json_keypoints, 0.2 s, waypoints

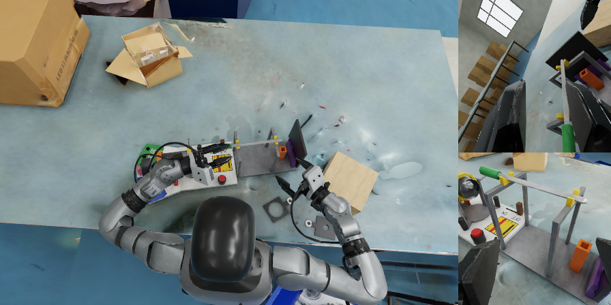R 268 -161 171, 68 68 -26, 71 -70 0, 79. L 279 23 242, 42 -91 -3, -57 -24 -79, 32. Camera -30 9 983, 38 1 -92, 8 -100 2
{"right": {"points": [186.7, -242.7, 202.1, 233.2, -125.6, 170.6, 303.7, -195.6, 170.8]}, "left": {"points": [228.5, 132.0, 246.1, 264.1, 17.0, 221.5, 294.0, 29.4, 262.6]}}

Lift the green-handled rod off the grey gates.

{"right": {"points": [186.6, -242.5, 202.1, 233.0, -125.3, 170.7, 303.6, -195.4, 170.8]}, "left": {"points": [232.7, 120.9, 265.2, 270.2, 19.2, 206.7, 304.2, 21.8, 250.3]}}
